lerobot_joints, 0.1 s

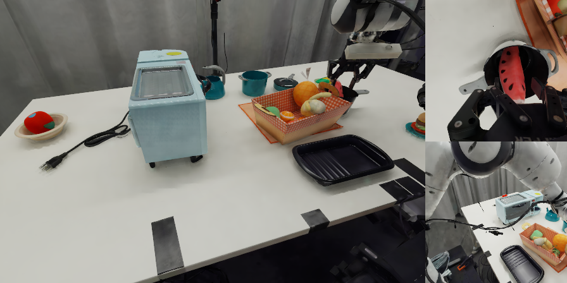R joints -10 42 -19 -96 15 144 0, 636 -322 100, 9 -11 -99, 57 82 -4, 60. Camera 167 407 427, 72 -31 -62, -41 -91 -3
{"j1.pos": -9.6, "j2.pos": 42.2, "j3.pos": -18.5, "j4.pos": -96.0, "j5.pos": 15.3, "j6.pos": 143.6, "j7.pos": 0.3, "grip.pos": 68}

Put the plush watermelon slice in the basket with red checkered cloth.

{"j1.pos": -10.0, "j2.pos": 45.7, "j3.pos": -18.1, "j4.pos": -93.1, "j5.pos": 16.0, "j6.pos": 144.4, "j7.pos": 1.5, "grip.pos": 68}
